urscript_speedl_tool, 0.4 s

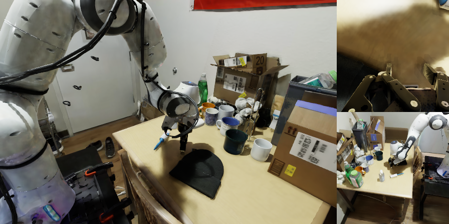R 85 562 663, -3 100 0, 17 1 99, 62. Camera 579, 1 47 88, 100 -2 0

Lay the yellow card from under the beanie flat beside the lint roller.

speedl(in_tool([-0.034, 0.001, -0.001, 0.00, 0.00, 0.01]), a=5)
rq_move(68)
